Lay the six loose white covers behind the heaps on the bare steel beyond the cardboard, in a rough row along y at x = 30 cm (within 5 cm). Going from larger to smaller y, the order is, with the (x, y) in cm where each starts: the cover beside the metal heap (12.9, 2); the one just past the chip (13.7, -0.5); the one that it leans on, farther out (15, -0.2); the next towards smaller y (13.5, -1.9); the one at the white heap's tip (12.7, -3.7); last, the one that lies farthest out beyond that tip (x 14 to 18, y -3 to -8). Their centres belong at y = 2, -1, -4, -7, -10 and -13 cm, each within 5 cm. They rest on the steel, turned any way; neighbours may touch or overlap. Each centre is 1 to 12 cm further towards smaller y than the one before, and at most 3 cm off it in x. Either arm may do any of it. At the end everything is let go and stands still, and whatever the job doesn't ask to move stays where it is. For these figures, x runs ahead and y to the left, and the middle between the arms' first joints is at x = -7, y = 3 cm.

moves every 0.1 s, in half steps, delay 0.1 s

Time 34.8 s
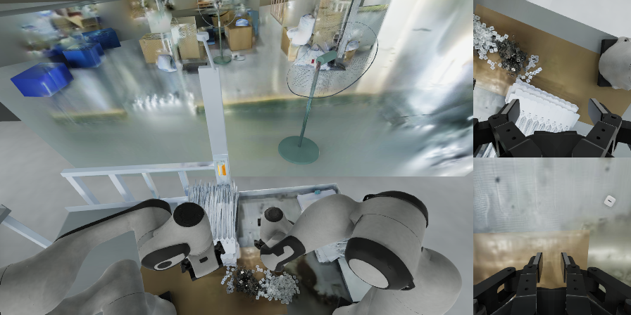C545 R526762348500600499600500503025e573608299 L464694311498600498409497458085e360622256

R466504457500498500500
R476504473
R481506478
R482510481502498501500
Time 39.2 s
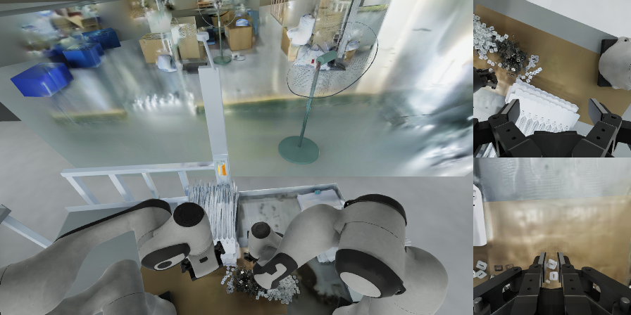C545 R515765338500600500600500498014e566611298 L464694311498600498409497458085e360622256

R514480547498536499490
R516486556498536499490
R518490557500536500490
R516498554500538500490
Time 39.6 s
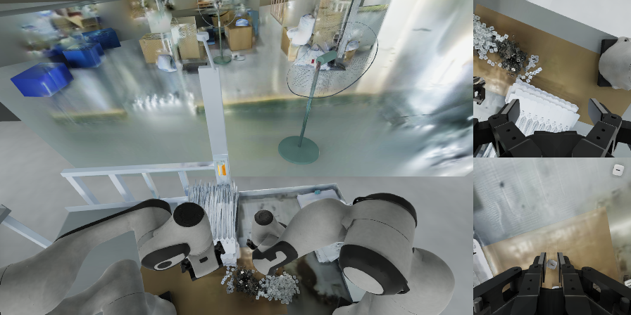C545 R519761348500600500596500471014e569610298 L464694311498600498409497458085e360622256

R517502552500538500490
R516506556500536500490
R516506556500534500490
R507506533498520499490
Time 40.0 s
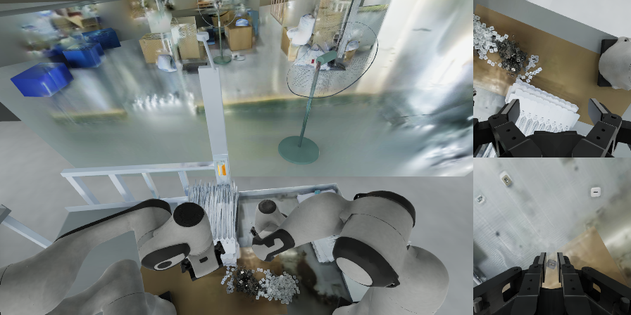C545 R523761359500600500584500446014e569611301 L464694311498600498409497458085e360622256

R505510528498518499490
R505512526500520500490
R510514532500520500490
R506510524500514500490
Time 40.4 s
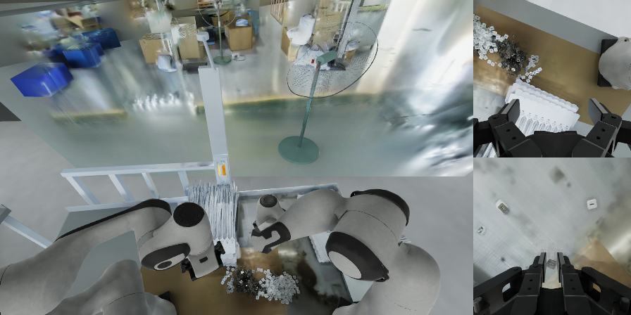C545 R525762366500600500575500433014e567613304 L464694311498600498409497458085e360622256

R500510515499514502490
R501512513500516500490
R503514513500516500490
R500514515500514500490
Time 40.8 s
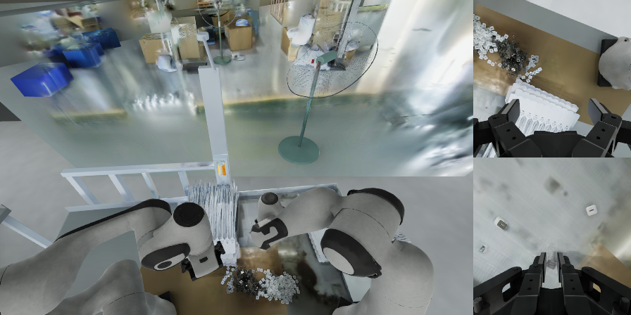C545 R526764369500600499567500425014e566614306 L464694311498600498409497458085e360622256

R499510510500512500490
R500512508500514500490
R498514506502518501490
R497510503502510501490
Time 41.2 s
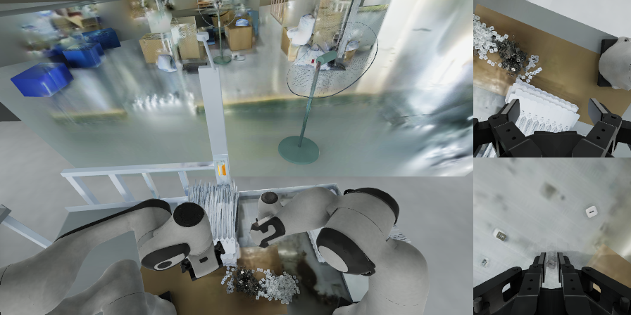C545 R527766370500600499558499419014e564616307 L464694311498600498409497458085e360622256

R498506501
hold
hold
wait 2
R500500500499500502514
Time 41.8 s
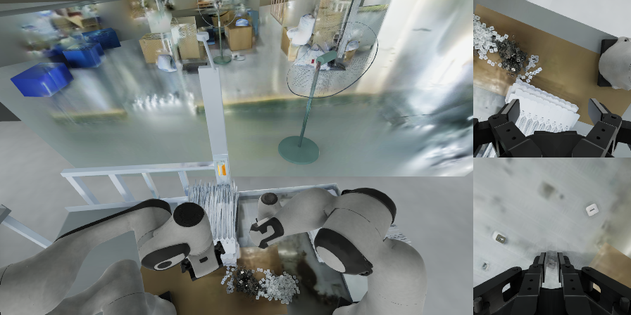C545 R527767371500600500556500417014e563616307 L464694311498600498409497458085e360622256

R500500500500500500512
R499494498500508500512
R499490496500516500500
R496480476500524500500
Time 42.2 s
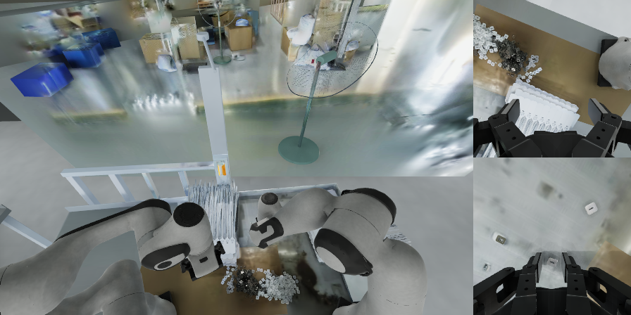C545 R526767371500600500554500416026e563616307 L464694311498600498409497458085e360622256

R497476460500532500500
R492478440500534500500
R492484438500536500500
R494490438500536500500
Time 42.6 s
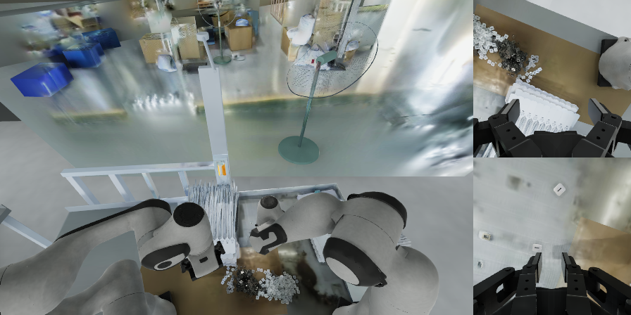C545 R524762362500600500531500405026e565612301 L464694311498600498409497458085e360622256

R495492436500534500500
R493496434500534500500
R491498435500536500500
R490500437502536501500
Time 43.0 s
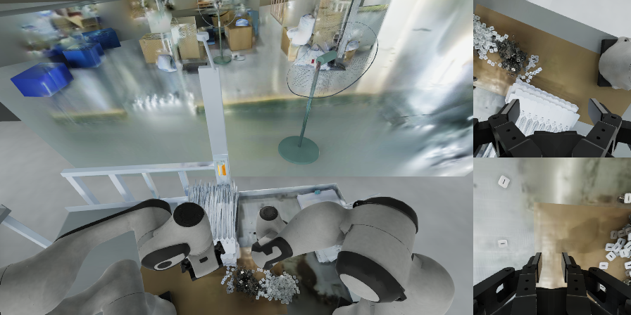C545 R523761350500600500509500400026e567610295 L464694311498600498409497458085e360622256

R492502440502534501500
R498502462500520500500
R498504468500516500500
R497502472500520500500
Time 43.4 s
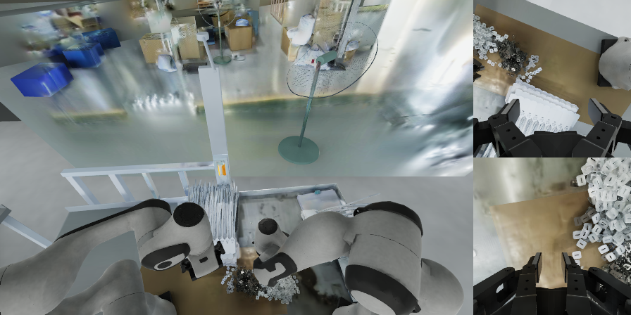C545 R521762338500600500485500401026e568608290 L464694311498600498409497458085e360622256

R494506461500518500500
R496504470500514500500
R498504485499514502500
R499506487500516500500
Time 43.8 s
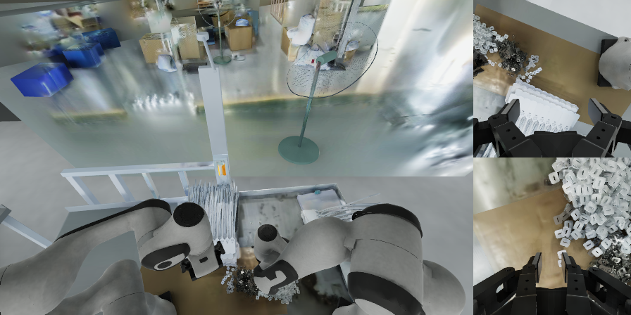C545 R520763332500600500475500403026e567608288 L464694311498600498409497458085e360622256

R498508483500514500500
R498510483502512501500
R499508487502512501500
R500506492500508500500
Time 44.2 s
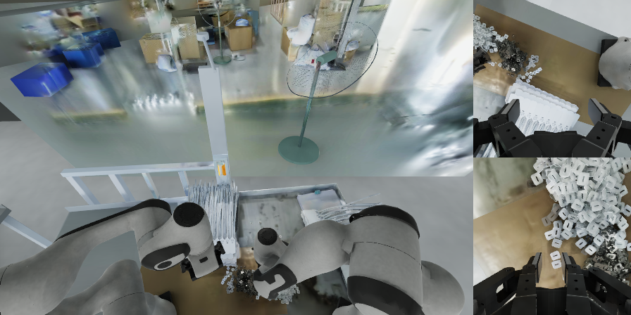C545 R519764329500600500464500407026e566608287 L464694311498600498409497458085e360622256

R499508496500510500500
R498510499500516500500
R501508498500510500500
hold
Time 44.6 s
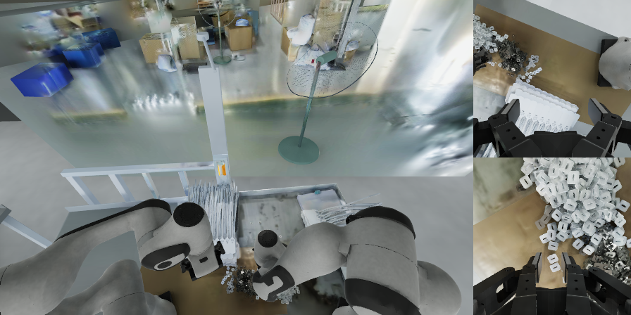C545 R519766329500600500457500410026e565609287 L464694311498600498409497458085e360622256

hold
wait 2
R500504500
R501508498
R500510500
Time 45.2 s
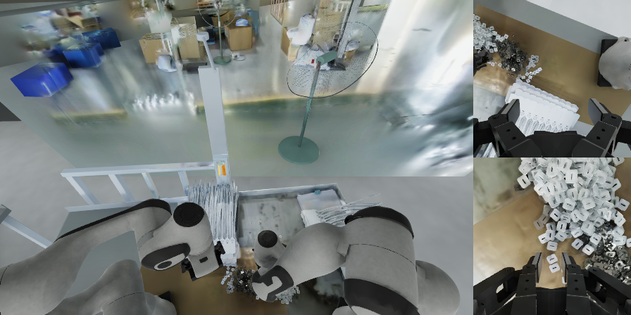C545 R519766328500600500456500410026e564609287 L464694311498600498409497458085e360622256

R500510500
R499508502
R499506502
R499506502
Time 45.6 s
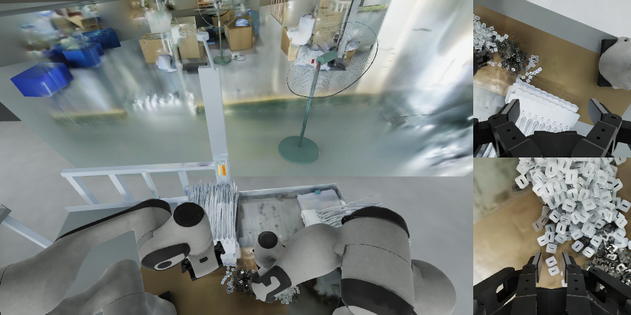C545 R519767328500600500456500410026e563610288 L464694311498600498409497458085e360622256

R498506501
R498504501500500500474
R499504502500500500474
R499502502500500500477
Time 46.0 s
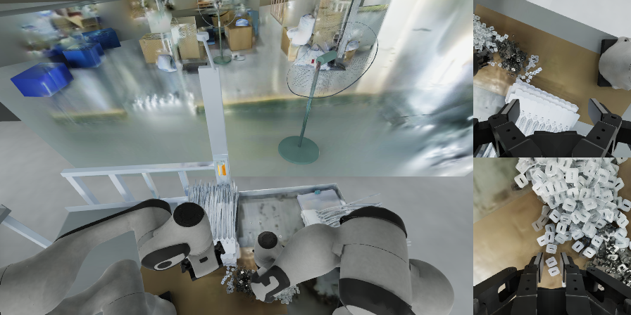C545 R519768328500600500456500410019e562610288 L464694311498600498409497458085e360622256

R501504502501500498485
R501490502502500499485
R501478502502500499485
R501480498
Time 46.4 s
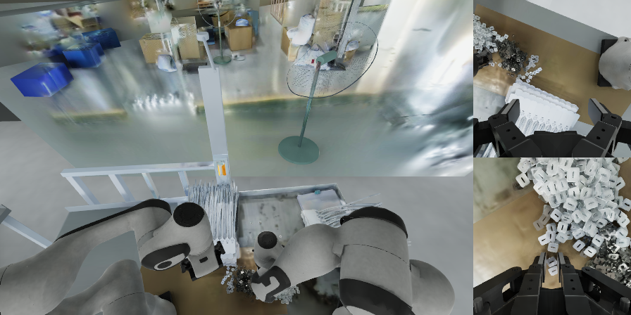C545 R519767329500600501456501410015e563610287 L464694311498600498409497458085e360622256

R502490494
hold
hold
hold
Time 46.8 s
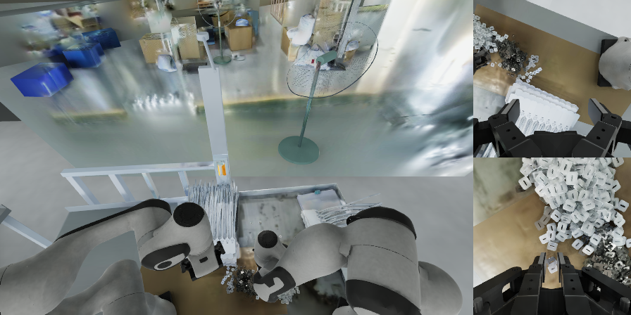C545 R520765328500600501456501410015e565609287 L464694311498600498409497458085e360622256

hold
R505488518500498500490
R512478539500496500490
R520476562
R521482566498496501490
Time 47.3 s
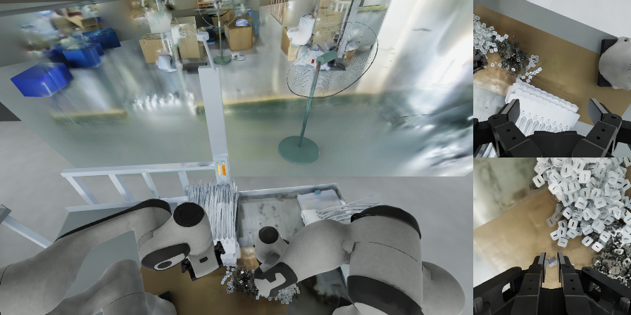C545 R521763334500600501457501410015e567608288 L464694311498600498409497458085e360622256

R519492559
R519496559
R520500562499496498490
R520502564
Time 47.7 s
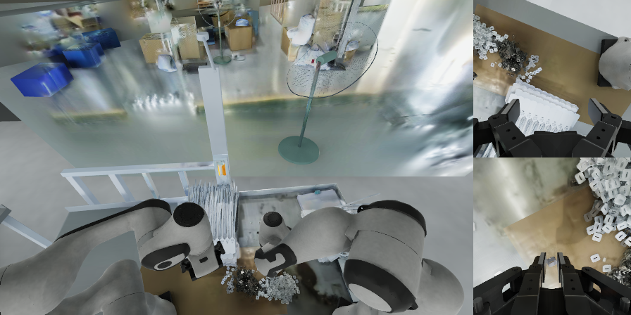C545 R525761347499600501459500409015e569608292 L464694311498600498409497458085e360622256

R520504564
R516508556499498502490
R515510550
R509508536498498499490
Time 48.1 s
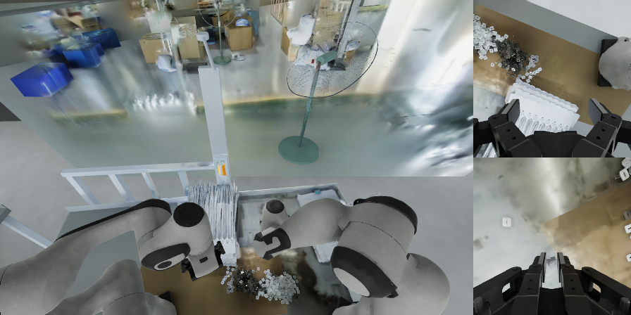C545 R530762359500600501461501408015e566611297 L464694311498600498409497458085e360622256

R506508524498496499490
R504510522
R509512521
R505510518
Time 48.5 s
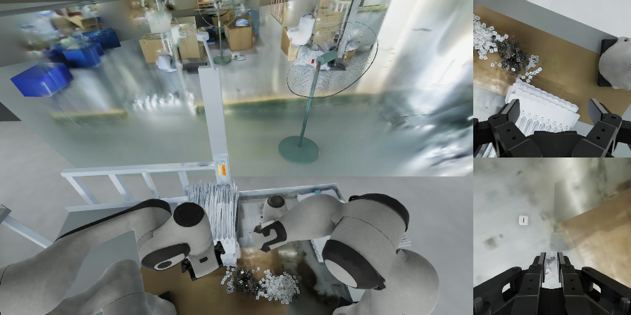C545 R532764365500600500462500407015e564613300 L464694311498600498409497458085e360622256

R501506513
R501506513500498500490
R502504509
R500508506
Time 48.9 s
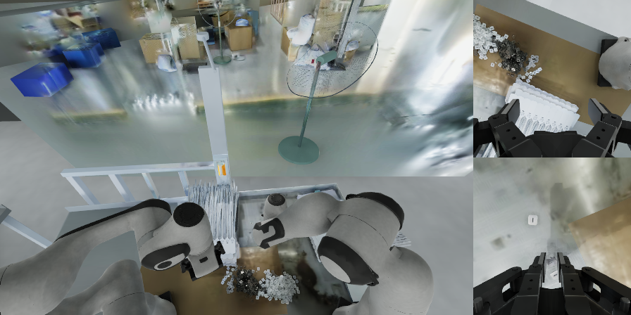C545 R532765368500600500463500407015e563614302 L464694311498600498409497458085e360622256

R501512504
R500512506
R499508504
hold
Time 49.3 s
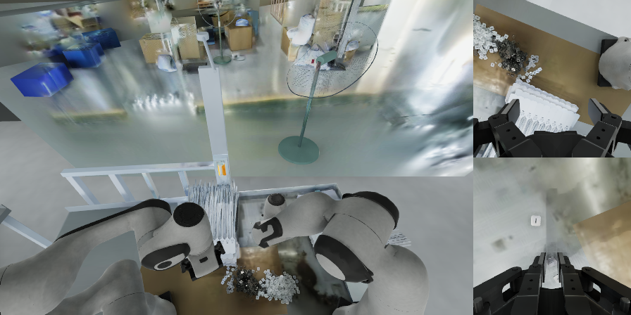C545 R533767369500600500463500407015e562615304 L464694311498600498409497458085e360622256

hold
hold
hold
R500498500500498500514
R500498500500498500513
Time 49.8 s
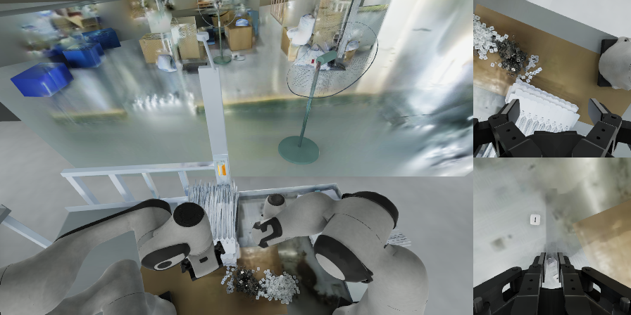C545 R533767369500600500463500407015e562615304 L464694311498600498409497458085e360622256

R500490494500500500513
R497480487500500500506
R490474460
R486474438
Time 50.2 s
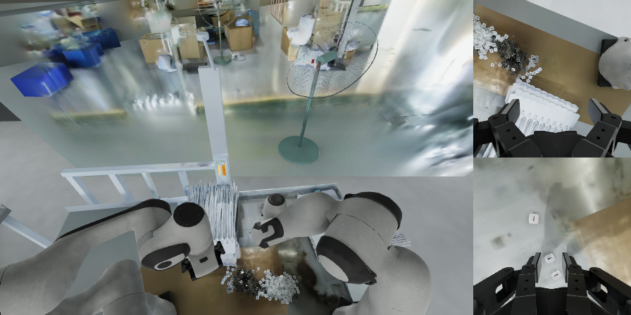C545 R532765367500600500464500407028e563614302 L464694311498600498409497458085e360622256

R489484441
R491490444
R489494443
R483492427
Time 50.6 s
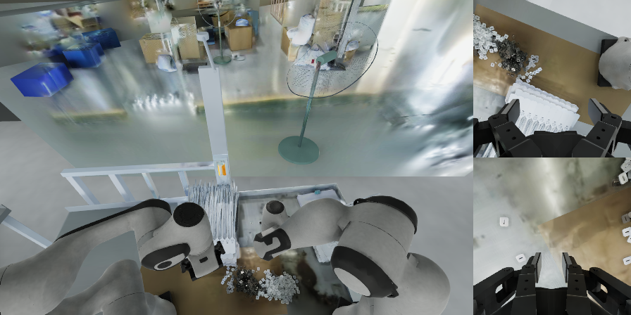C545 R529762355500600500464500407028e567610296 L464694311498600498409497458085e360622256

R487494449
R492498454
R491502450
R483504433
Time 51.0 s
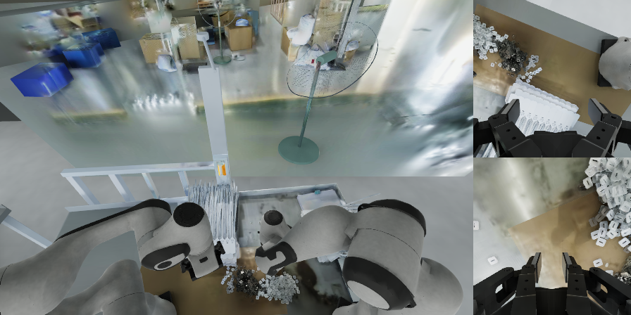C545 R526761346500600500463500407028e569608292 L464694311498600498409497458085e360622256

R486502444
R493506465
R495506472
R493508471
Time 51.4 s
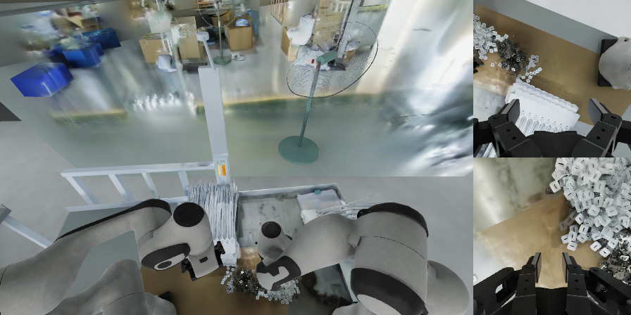C545 R523762334500600500464500407028e569607289 L464694311498600498409497458085e360622256

R494508476
R496506484
R497506487
R499504489
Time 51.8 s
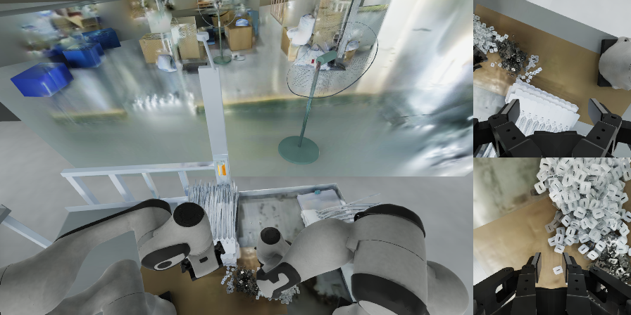C545 R522764330500600500464500407028e568608288 L464694311498600498409497458085e360622256

R499508489
R500512492
R498514491
R499508498
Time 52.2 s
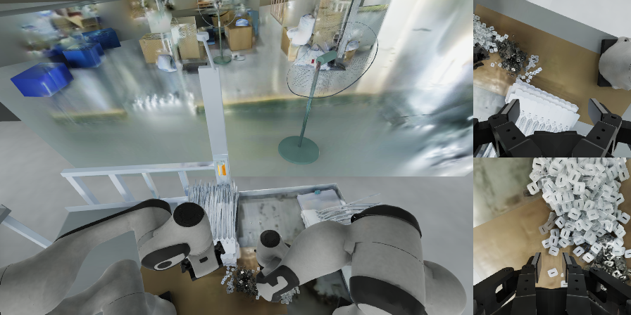C545 R522765328500600500464500407028e567608287 L464694311498600498409497458085e360622256

hold
hold
hold
hold
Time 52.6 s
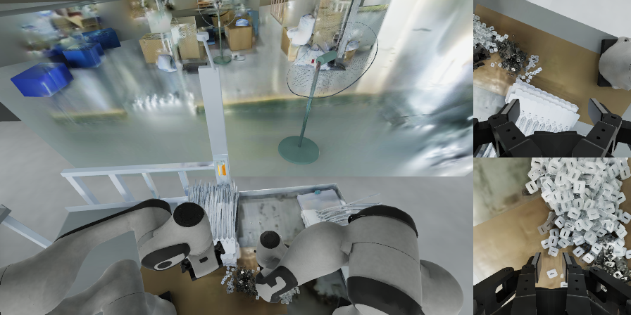C545 R521766328500600500464500407028e566609288 L464694311498600498409497458085e360622256

hold
R501504498
R501510498
R501512498
R499508502
R498504501
R499504502
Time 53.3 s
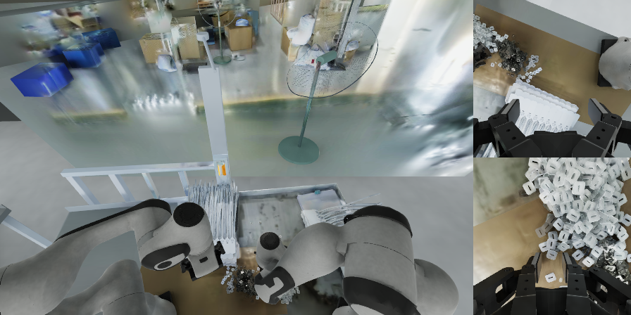C545 R522767327500600500464500407028e564610288 L464694311498600498409497458085e360622256

R499506502
R499504502
R499502502500500500472
R499502502500500500472
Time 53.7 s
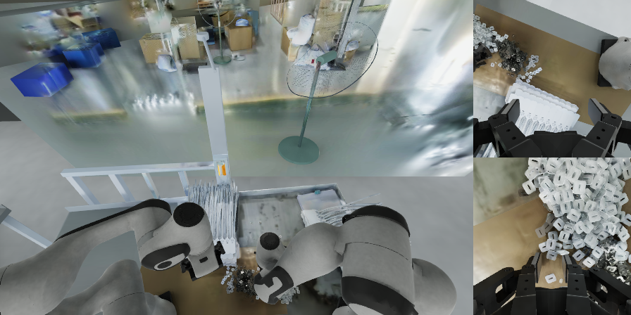C545 R522768327500600500464500407026e564610288 L464694311498600498409497458085e360622256

R501502504502500501476
R501502502502500501485
R502490501500500500486
R502476499500500500486
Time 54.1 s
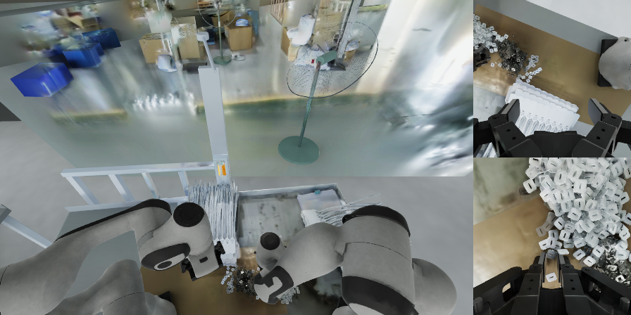C545 R521768327500600500464500407014e564610288 L464694311498600498409497458085e360622256

R501476498500500500486
R499486496
hold
hold
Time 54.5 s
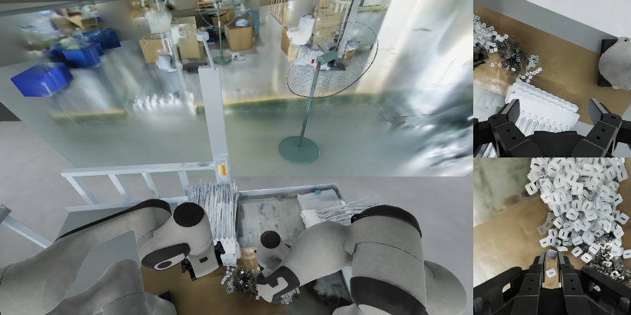C545 R522765327500600500464500407014e567608287 L464694311498600498409497458085e360622256

hold
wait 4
R509488519500492500490
R516478540500484500490
R527478561498484499490
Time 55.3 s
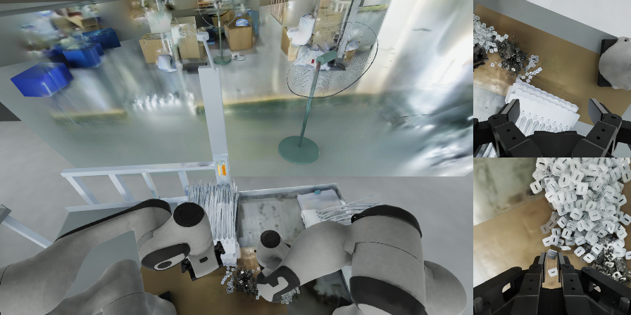C545 R522764330500600501467501405014e568608288 L464694311498600498409497458085e360622256

R527486568498488499490
R524494565500488500490
R522498562500488500490
R524502563498488499490
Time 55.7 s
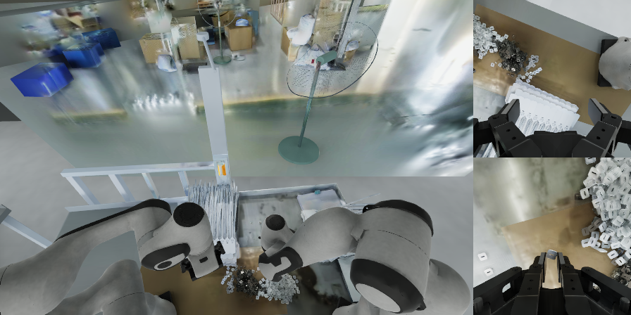C545 R527761341499600501476500403014e571607291 L464694311498600498409497458085e360622256

R526502565498488499490
R522506564500488500490
R520510557500490500490
R517512552498492499490
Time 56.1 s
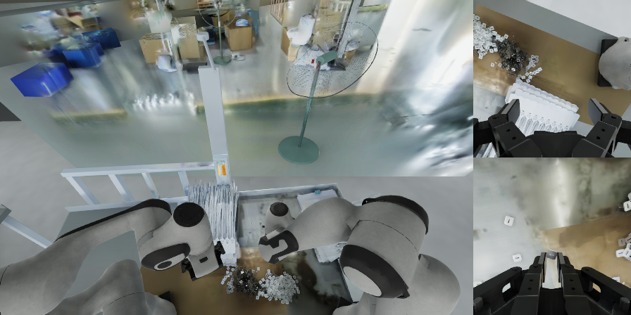C545 R533761356499600501485501401014e570609296 L464694311498600498409497458085e360622256

R512508539498494499490
R509510529500492500490
R507514521500492500490
R509516521500494500490
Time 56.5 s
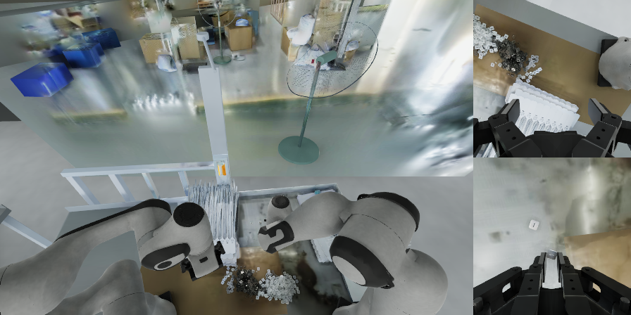C545 R536763364500600500490500400014e568611301 L464694311498600498409497458085e360622256

R505510520499494502490
R504508516
R503508513500496500490
R502508509
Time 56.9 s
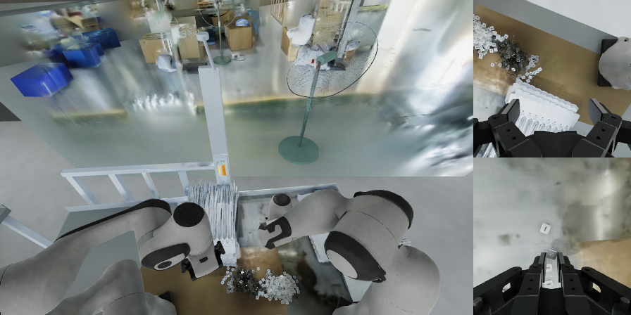C545 R537764368499600500494500400014e567612303 L464694311498600498409497458085e360622256

R500510506500496500490
R503512505498494499490
R503514505500494500490
R499510504
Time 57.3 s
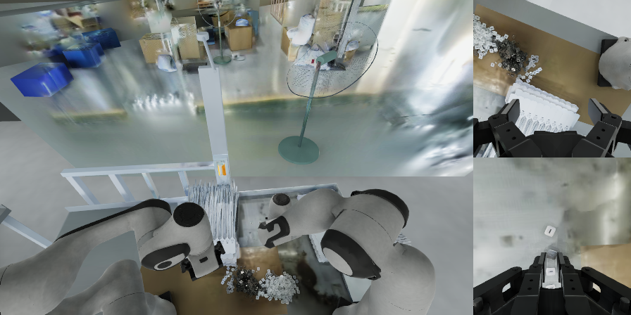C545 R538766369500600500497500400014e566614305 L464694311498600498409497458085e360622256

R498504499
hold
hold
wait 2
R500502500498500501514
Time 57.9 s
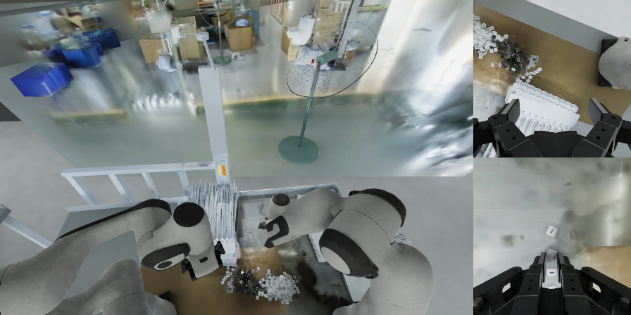C545 R538767369500600501498501400014e566614305 L464694311498600498409497458085e360622256

R500500500499500502510
R497492497500498500510
R494484492500494500500
R482476466498488499500
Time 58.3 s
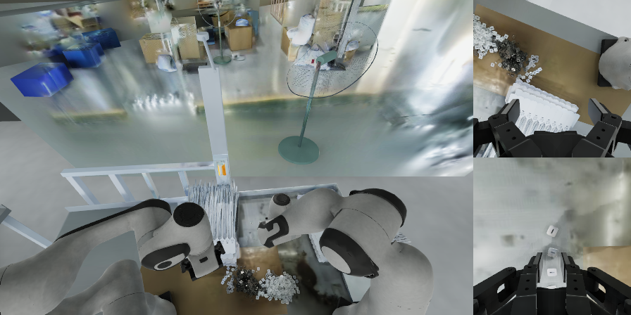C545 R537766369499600500500500400024e566614305 L464694311498600498409497458085e360622256

R476472446498486499500
R469480433500486500500
R469488433500488500500
R478494450500492500500
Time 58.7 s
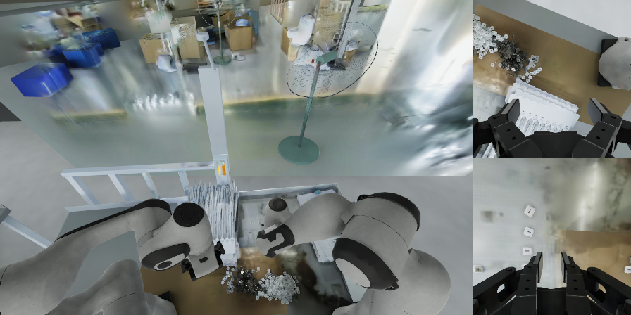C545 R532762360499600499509500400024e569610299 L464694311498600498409497458085e360622256

R474494449500492500500
R470496442502488501500
R472498443502490501500
R476502446500492500500
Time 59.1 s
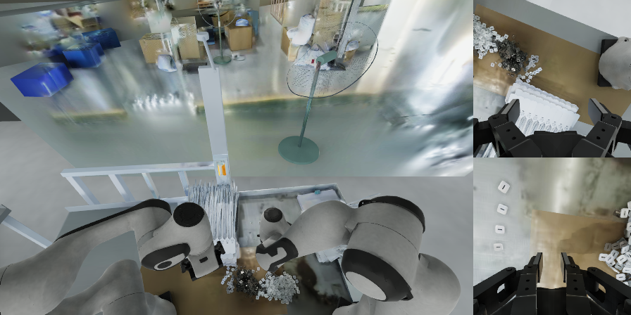C545 R525761347499600500518500402024e570608295 L464694311498600498409497458085e360622256

R479504455500492500500
R477504456500492500500
R482504466500494500500
R490504476500494500500
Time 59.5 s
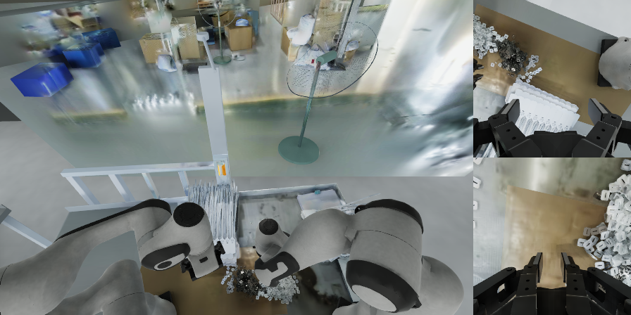C545 R520762337499600500524500403024e569608292 L464694311498600498409497458085e360622256

R492506483500494500500
R491510481500494500500
R492510483501496498500
R493506488500496500500
